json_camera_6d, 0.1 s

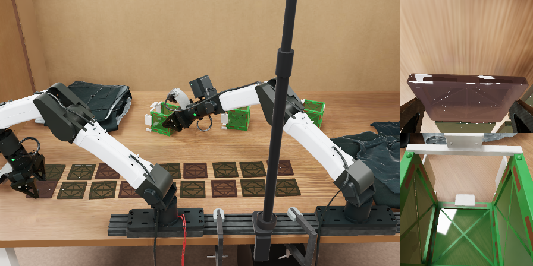R -104 -47 1573, -77 24 59, 42 -50 76, 77. L -472 158 1309, 34 79 52, -3 -54 84, 74. Camera 862, 0 -84 -54
{"right": {"position": [-0.104, -0.047, 1.573], "rotation": [-0.479, -0.831, -0.282, 0.421, -0.500, 0.757], "gripper": 0.077}, "left": {"position": [-0.472, 0.158, 1.309], "rotation": [-0.941, 0.296, 0.163, -0.026, -0.544, 0.839], "gripper": 0.074}}

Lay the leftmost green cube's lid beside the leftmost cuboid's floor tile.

{"right": {"position": [-0.104, -0.047, 1.573], "rotation": [-0.478, -0.831, -0.283, 0.420, -0.500, 0.758], "gripper": 0.092}, "left": {"position": [-0.472, 0.158, 1.309], "rotation": [-0.941, 0.292, 0.169, -0.019, -0.544, 0.839], "gripper": 0.086}}
